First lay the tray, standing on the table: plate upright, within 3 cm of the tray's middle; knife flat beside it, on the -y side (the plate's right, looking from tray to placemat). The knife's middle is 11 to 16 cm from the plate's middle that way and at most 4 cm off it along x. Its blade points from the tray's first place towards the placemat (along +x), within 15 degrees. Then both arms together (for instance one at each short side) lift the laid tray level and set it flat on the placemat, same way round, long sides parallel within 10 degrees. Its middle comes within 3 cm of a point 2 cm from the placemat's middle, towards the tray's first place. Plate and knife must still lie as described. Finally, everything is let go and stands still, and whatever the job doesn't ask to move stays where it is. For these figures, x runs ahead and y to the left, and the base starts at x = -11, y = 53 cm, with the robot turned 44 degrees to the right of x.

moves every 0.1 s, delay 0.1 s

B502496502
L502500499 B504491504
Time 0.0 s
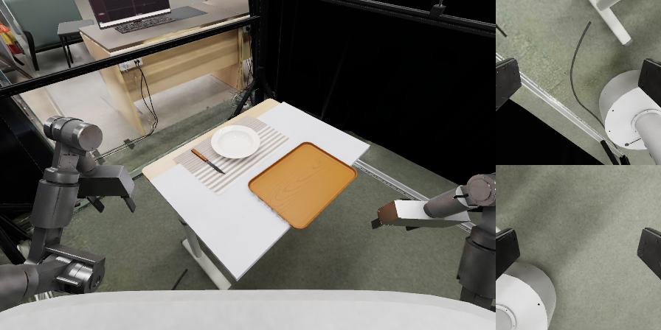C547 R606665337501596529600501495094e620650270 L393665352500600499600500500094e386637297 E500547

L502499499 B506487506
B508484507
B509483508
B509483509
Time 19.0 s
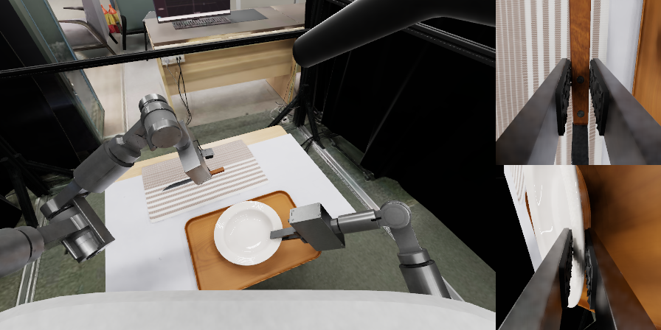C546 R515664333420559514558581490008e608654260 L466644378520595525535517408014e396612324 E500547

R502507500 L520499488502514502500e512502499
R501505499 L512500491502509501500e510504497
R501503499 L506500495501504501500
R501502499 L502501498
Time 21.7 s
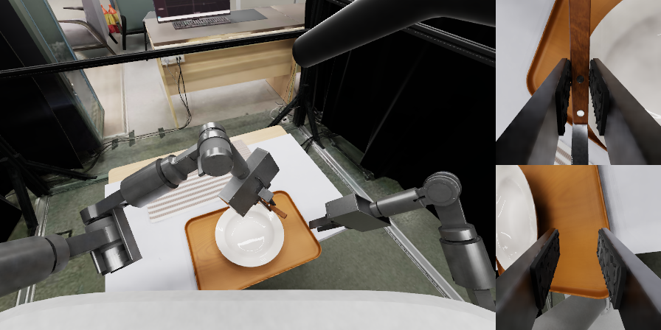C546 R550660340441578518581558512028e630644273 L516651350545589503435535433014e417614320 E500547

R558491527514492478500e522478522 L534505481502521498500e528494495
R549491523512493482500 L531508483503519499500e527498493
R542493520510495485500 L529510484502517498500
R528495514507497490500 L520517489501512499500
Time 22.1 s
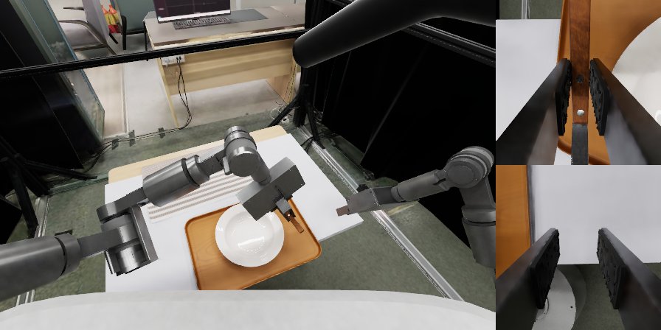C546 R572657350463588529591528530028e639635281 L530654343546589493418539458014e427612319 E500547

R516497508504498494500 L513521492501508499500
R508498504502499497500 L506525496500504500500
R502499501 L502526499
L501522499e504515487
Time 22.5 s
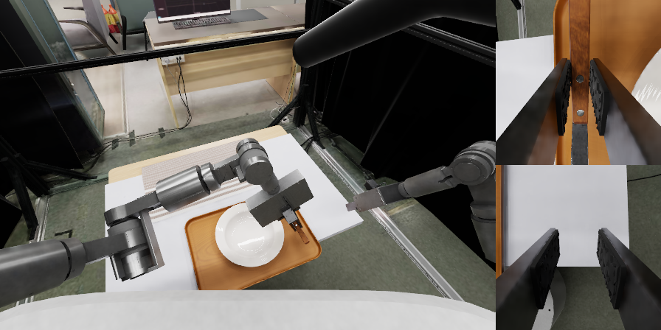C546 R579656353470589533592518534028e643632282 L535664340546588488414540467014e431613316 E500547

L500518499e504515487
L500512499
L500507500
L500504500
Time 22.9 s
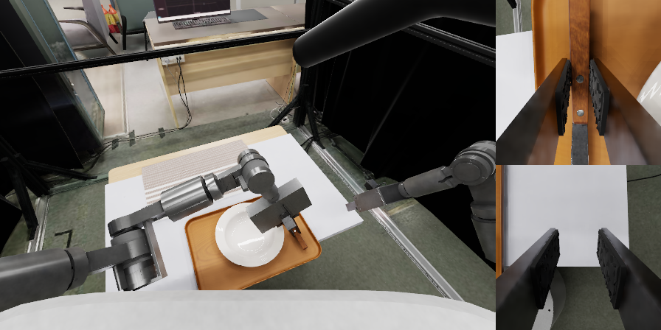C546 R579656353470589533592518534028e643632282 L535671340545588488414540468014e432617313 E500547

L500502500
hold
hold
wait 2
L500500500500500500514
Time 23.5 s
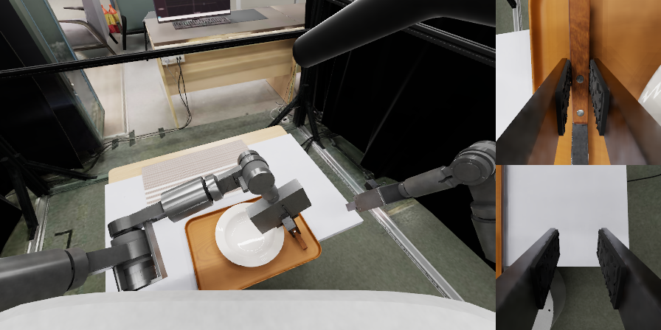C546 R579656353470589533592518534028e643632282 L535671340545588488414540468014e432617313 E500547

L500500500500500500513
hold
hold
hold
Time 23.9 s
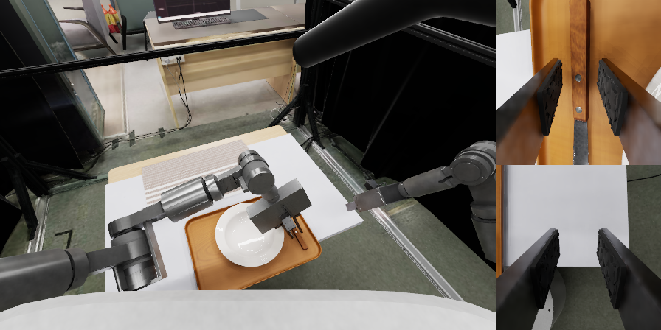C546 R579656353470589533592518534028e643632282 L535671340546588488414540468027e432617313 E500547

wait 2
L500499500
L500492500
L500486500
L500478499
L499469500
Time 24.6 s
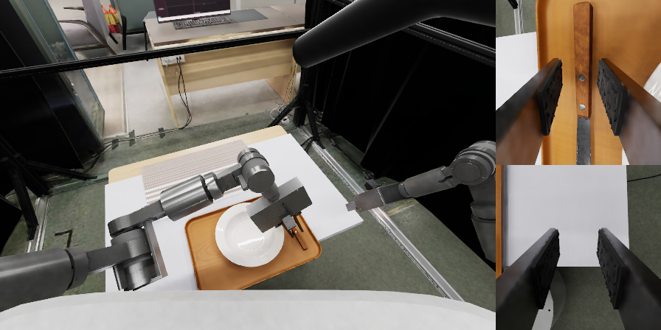C546 R579656353470589533592518534028e643632282 L535669340546588488414540468027e432616313 E500547

L488470500501500501500
L478474500501500502500
L464483499501499504500
L451490499501499506500
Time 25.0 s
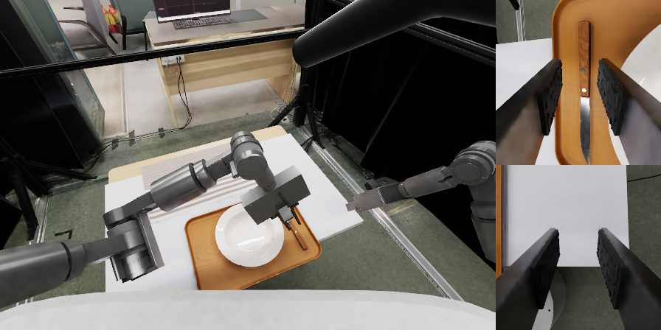C546 R579656353470589533592518534028e643632282 L531657339544589489414539468027e430613316 E500547

L443496499501499507500
L439499499501499507500
R499501499 L437500498501499507500e466513498
R498501498 L438500498501498507500e469513496
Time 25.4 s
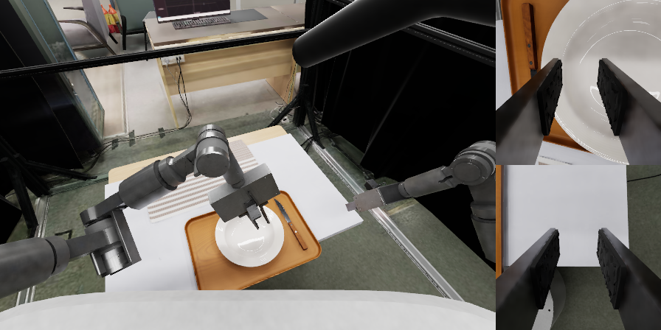C546 R579656353470589533592518534028e643632282 L504653339535593491411530467027e414616319 E500547

R491502494 L437500498501498507500
R483504490 L437500498501499508500
R474506484 L439502498501499507500
R468508479 L441504499501499506500e470512490
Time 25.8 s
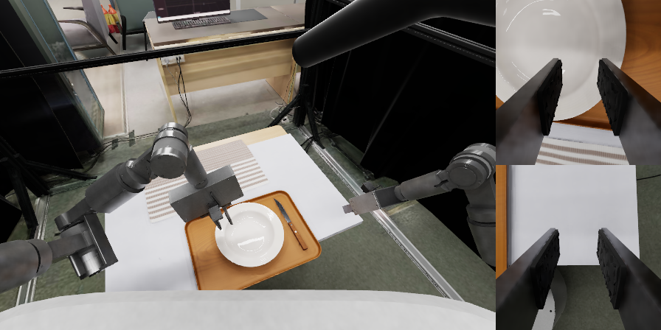C546 R574656351471589534593518534028e641634282 L477653338525597494408521466027e399620318 E500547

R464509477 L449509498501499505500e474516485
R462510476 L455514497501499503500
R466508479e470516496 L464516499
R471507481e472514495 L472517499
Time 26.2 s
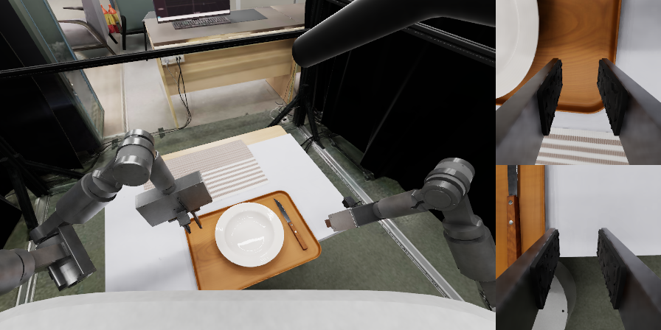C546 R559661341471590534593517534028e631639281 L456658337519598495408516465027e386624314 E500547

R479505486 L481512499
R486503491 L487508499
R494501496 L494504500e500505495
Le504504497
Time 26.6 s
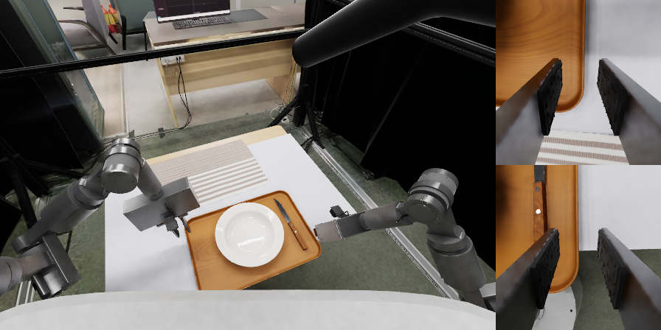C546 R551662336471590534592518534028e624643280 L449662337518598496408516465027e378627310 E500547

hold
hold
hold
R499502501 L501502499
R498504502500499500500 L501503498
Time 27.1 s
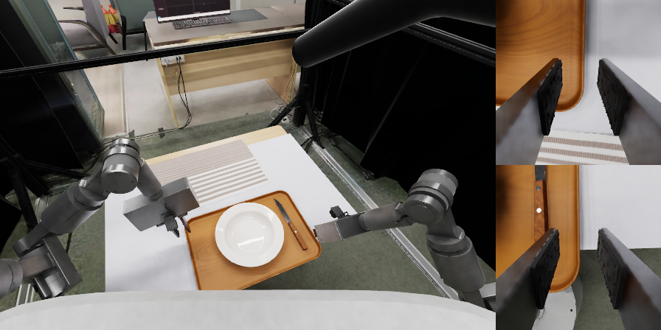C546 R551663336471590534592517534028e624643280 L449663337519598496408516465027e379628309 E500547

R497507503 L502507496499501501500
R496509504 L503510495
R496511505500499501500 L503511494
R496512506 L503512494
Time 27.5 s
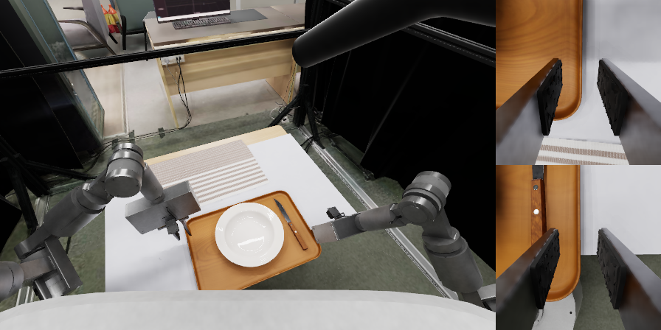C546 R550666337470589533592518535028e624644279 L449665336518598495407515465027e379629308 E500547

R497510504 L503512496500501500500e506510491
R497508503 L502510498e507509491
R497507503 L502508498
R498506502 L501506499
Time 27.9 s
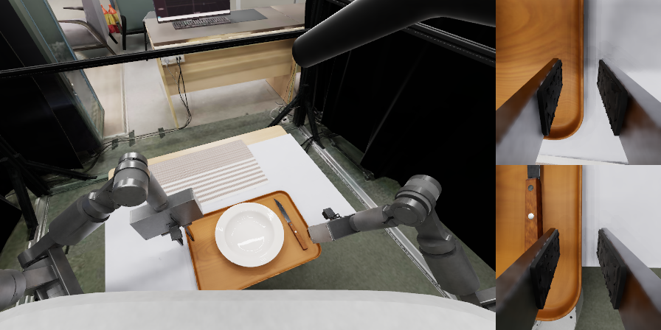C546 R548670339469589533592518535028e624645277 L450670334518598495407515467027e380633304 E500547

R499503501 L501504500
R499502501e494503497 L500502500
Re494503497 Le505503497
Le506503497
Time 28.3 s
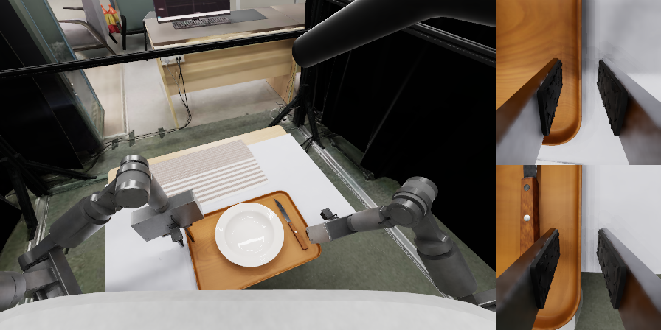C546 R548671340469589533592518536028e623645276 L451672334518598495407515466027e381634304 E500547

hold
hold
hold
R501500500500499500472 L500500500500500500473
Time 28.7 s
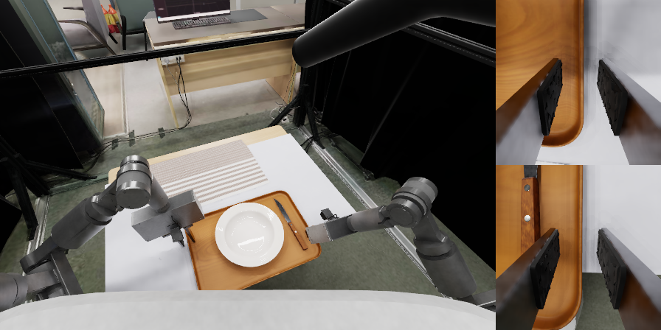C546 R547671340469589533592518536028e622646276 L451672334518598495407515467027e382634303 E500547

R501500500500499500472 L500500500500500500473
R500500500500500500491 L500500500500500500493
hold
hold
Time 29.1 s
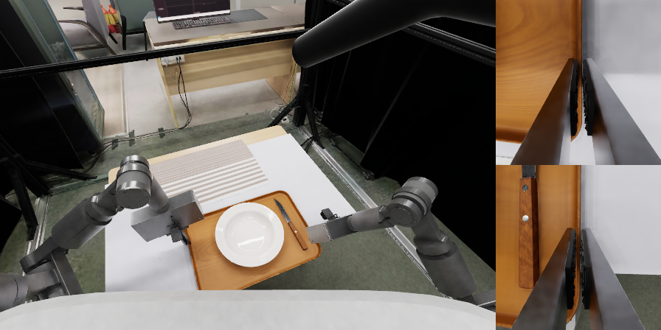C546 R548672340469589533592518536003e622646276 L451672334518598495407515467003e382634303 E500547

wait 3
R500498500 L500499500
R500497500 L500498499
R500495501 L499495500
R499493501 L499493501
R498491503 L497491503
R496488506 L496488506
R493487511 L493487510
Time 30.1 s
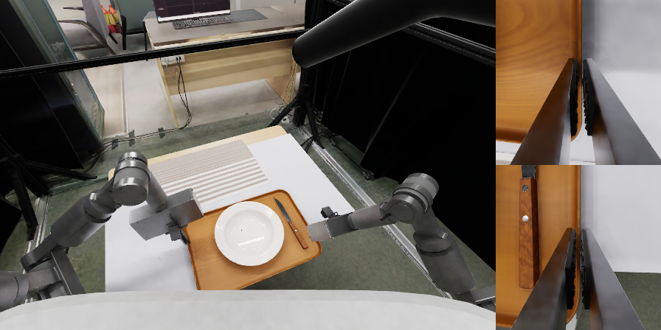C546 R547669340469590532592519535003e621645279 L450669334518598494407515466003e382633304 E500547

R491486514 L490486513
R486488519 L488488518
R483490525 L484490524
R480493529500499500498 L480493528
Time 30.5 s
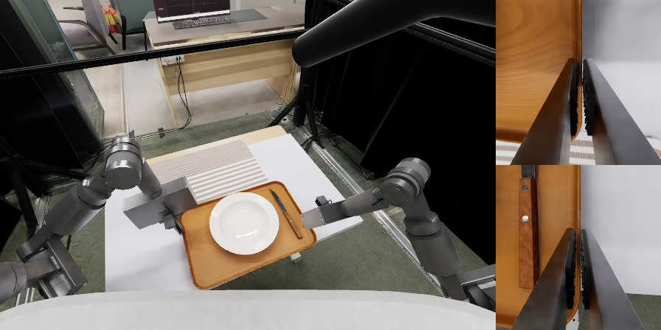C546 R543664347469590532592519535003e615642287 L446664340518598494407515466003e380629308 E500547

R477495532 L478496530500499500498
R475497535e472490520 L477498532
R475499536500499500498e472489519 L476499534
R474499535 L475499534500499500498
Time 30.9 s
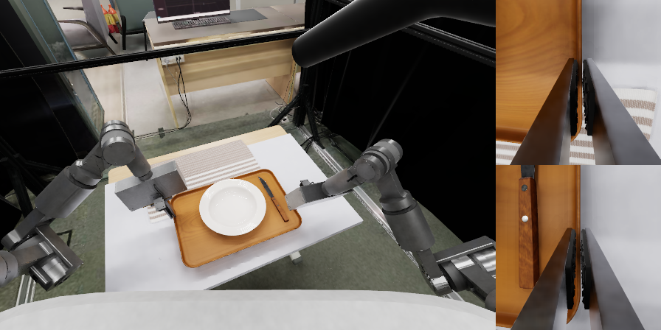C546 R534663361469590531591519536003e605637296 L436663354518598494407515465003e374623312 E500547

R475499536 L475499534
R475499536500498500498 L475499534
R474498536 L475498534500499501498
R474498536 L475498534
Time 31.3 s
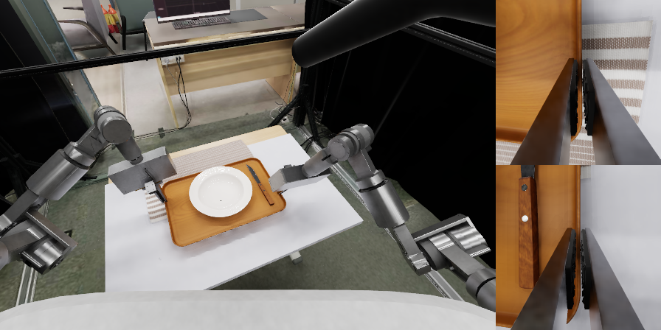C546 R524663375469590531591519537003e596632304 L427663367518598494408515465003e370617316 E500547

R475498536e468482515 L476498534501499500498
R476500535e467482513 L477500533
R475501532501498500498 L477501531
R477503529 L479504528
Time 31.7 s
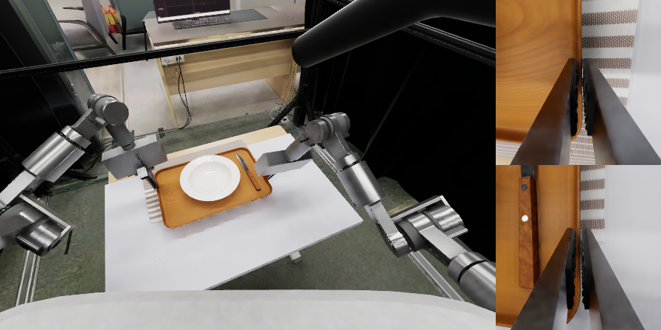C546 R513664392468590530591519538003e583623312 L416663383518598495408514464003e368608321 E500547

R481505526 L482506525500499500498
R485507520 L486508519
R488509516e480489503 L490509516
R492510511e483493500 L493509511
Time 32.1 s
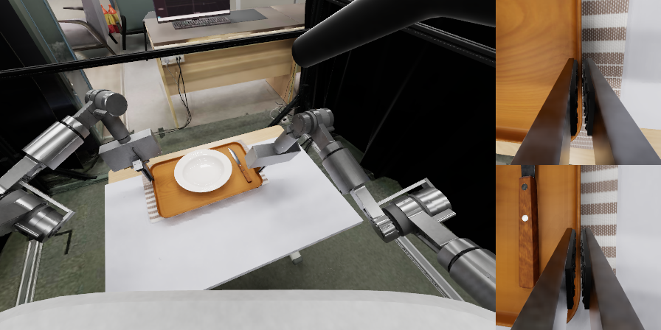C546 R506667403468590531590519539003e575615317 L409667393518598495408515464003e369602325 E500547

R494509507 L495508507
R496507504 L497508504
R499507502 L498506502
R500505500 L499504501
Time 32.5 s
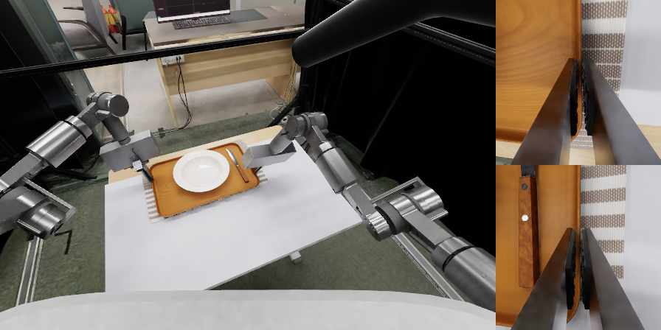C546 R504671405468590531590519539003e571614317 L407670396518598495408515463003e370601326 E500547

R500504500 L500504500
R500503500 L500503501
R499501500 L499501501
R499500500e494500498 L499500500
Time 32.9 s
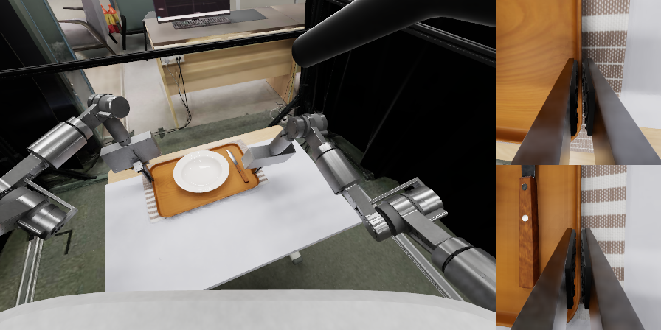C546 R503671406468589531590519539003e571614316 L407671396518598495408515463003e370601326 E500547

Re494500498
hold
hold
hold
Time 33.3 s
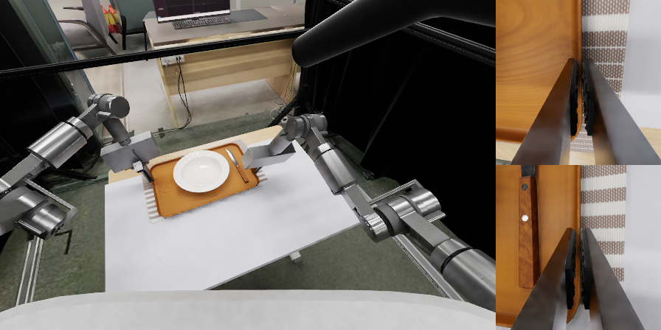C546 R503671406468590531590519539003e570614316 L406671396518598495408515463003e370601326 E500547

R500500500500499500524 L500500500500499500524
R500500500500499500524 L500499500500499500524
R500500500499501500510 L500499500500500500510
R500500500
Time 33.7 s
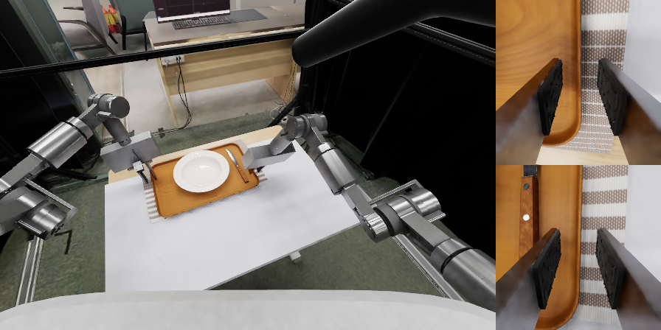C546 R503671406468589531589518541026e570614316 L406671396517598495408514463027e370601326 E500547

R501497500 L500497500
R502495499 L499494500
R504490496 L498487499
R506486495 L497482498
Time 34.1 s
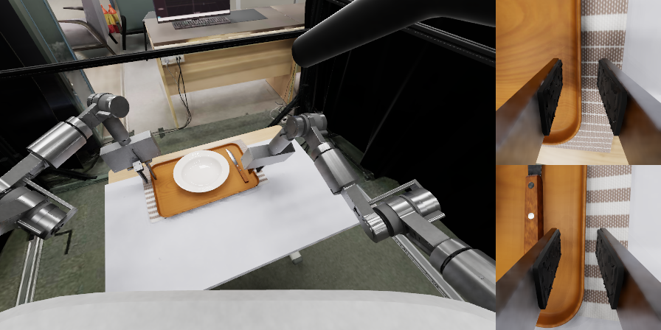C546 R503670405468589531589518541026e570614316 L406670396517598495408514463027e370601326 E500547

R511480492 L497477492
R516475489e506508495 L497473485
R520471487e507509495 L498472475
R523470484 L498471467
